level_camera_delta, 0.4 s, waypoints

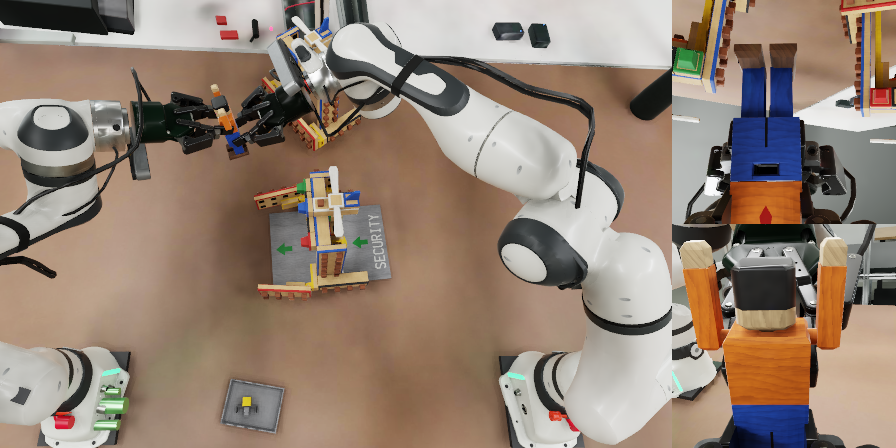R -176 773 492, -86 36 -35, -34 10 94, 43. L -193 730 491, 89 36 29, -34 9 94, 43. Camera 1117, 4 93 35, 100 -4 0

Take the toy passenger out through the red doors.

R500500500500500500460 L500500500500500500465
